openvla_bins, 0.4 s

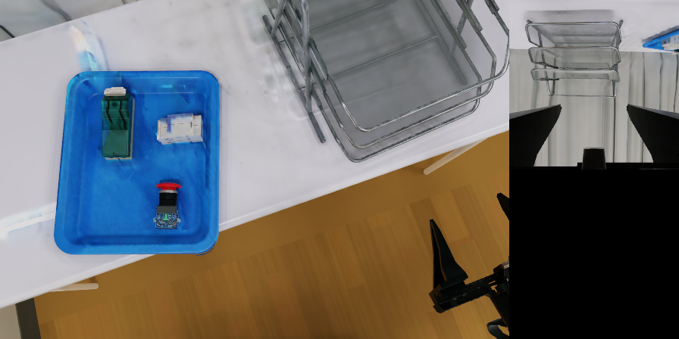R 252 55 544, -34 -83 45, -94 35 -7, 86. L -197 211 464, -32 -88 36, -95 32 -4, 86. Camera 749, 0 -23 -97

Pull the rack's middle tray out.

95 119 158 106 136 128 255 128 128 128 128 128 128 255
